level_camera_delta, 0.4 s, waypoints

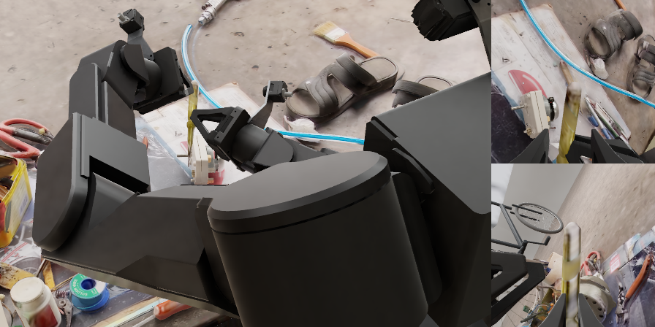R -72 796 994, -76 2 65, 34 86 38, 9. L -101 755 1006, 45 66 59, 86 -51 -9, 31. Camera 945, 0 67 75, 100 0 0

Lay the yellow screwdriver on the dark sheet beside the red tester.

R500500500500500500495 L517525523500503501495
